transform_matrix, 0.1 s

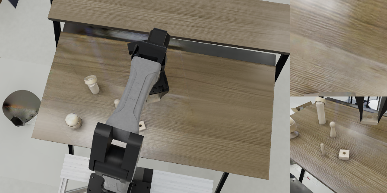R 293 -58 105, 3 0 -100, 38 -93 1, 40. Camera 67 -74 969, 25 5 -97, 18 -98 0
matrix: 0.926 0.377 0.027 0.293 0.377 -0.926 -0.004 -0.058 0.024 0.014 -1.000 0.105; gripper: 0.040

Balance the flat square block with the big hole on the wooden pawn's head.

matrix: 0.958 0.285 -0.015 0.271 0.285 -0.959 0.004 -0.010 -0.013 -0.008 -1.000 0.116; gripper: 0.028
